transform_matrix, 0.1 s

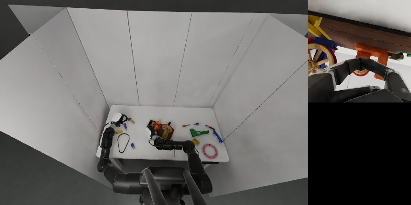R 483 39 70, 68 -50 -54, 43 86 -25, 0, tips -5 140 172, -4 160 172, -9 119 109, -35 125 113, -59 129 105. L 550 306 145, 30 -54 -79, 88 -16 45, 0, tips 4 145 172, 6 162 174, 12 121 112, 39 124 115, 64 129 106. Camera -107 55 1200, 64 -1 -77, 1 -100 1
right matrix: -0.591 0.434 0.680 0.483 0.061 0.864 -0.499 0.039 -0.805 -0.253 -0.537 0.070; gripper: 0.000; thumb: -0.005 0.140 0.172; index: -0.004 0.160 0.172; middle: -0.009 0.119 0.109; ring: -0.035 0.125 0.113; little: -0.059 0.129 0.105
left matrix: 0.370 0.880 0.297 0.550 0.824 -0.164 -0.542 0.306 -0.428 0.446 -0.786 0.145; gripper: 0.000; thumb: 0.004 0.145 0.172; index: 0.006 0.162 0.174; middle: 0.012 0.121 0.112; ring: 0.039 0.124 0.115; little: 0.064 0.129 0.106

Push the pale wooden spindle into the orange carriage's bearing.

right matrix: -0.582 0.451 0.676 0.491 0.065 0.855 -0.515 0.032 -0.810 -0.256 -0.527 0.072; thumb: -0.005 0.139 0.172; middle: -0.009 0.119 0.108
left matrix: 0.371 0.880 0.296 0.550 0.824 -0.165 -0.542 0.306 -0.428 0.445 -0.786 0.145; thumb: 0.004 0.144 0.173
